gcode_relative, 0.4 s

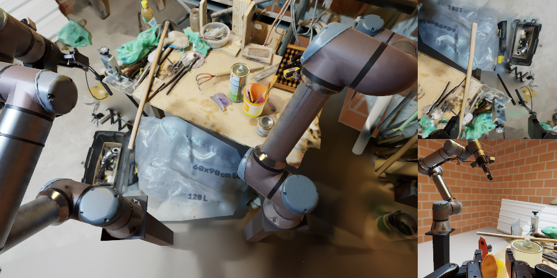R 491 -362 237, -17 98 -14, 99 17 2, 33. L 372 371 426, 47 1 -88, 0 100 1, 87. Camera -177 -30 962, 47 -1 -89, -5 -100 -2

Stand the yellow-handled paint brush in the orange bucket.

T1 G91 G1 X-0.4 Y0.0 Z-0.3 A0.0 B0.2 C0.0 S32.9
T2 G91 G1 X0.0 Y0.0 Z0.0 A0.0 B0.0 C0.0 S87.6
